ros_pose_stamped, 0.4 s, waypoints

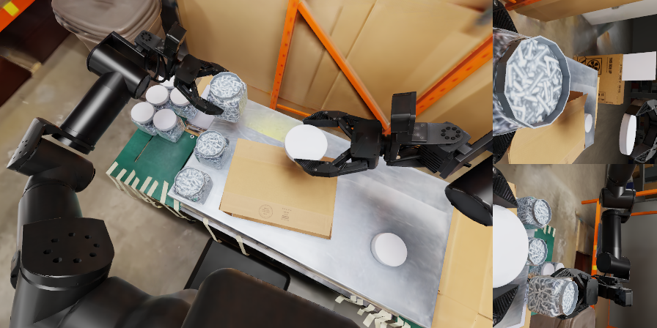R 400 46 450, -17 89 -43, 98 20 1, 90. L 490 264 349, 9 -90 -42, -99 -10 0, 92. Camera 158 49 914, 30 15 -94, 45 -89 0
right_pose: {position: {x: 0.4000, y: 0.0459, z: 0.4505}, orientation: {x: -0.533, y: -0.655, z: -0.343, w: 0.412}}
right_gripper: {position: 0.0899}
left_pose: {position: {x: 0.4904, y: 0.2638, z: 0.3492}, orientation: {x: 0.625, y: -0.564, z: 0.400, w: 0.363}}
left_gripper: {position: 0.0917}

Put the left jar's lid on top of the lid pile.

right_pose: {position: {x: 0.3840, y: -0.0726, z: 0.4165}, orientation: {x: -0.595, y: -0.597, z: -0.382, w: 0.379}}
right_gripper: {position: 0.0495}
left_pose: {position: {x: 0.5044, y: 0.2765, z: 0.2576}, orientation: {x: 0.624, y: -0.562, z: 0.402, w: 0.366}}
left_gripper: {position: 0.0511}
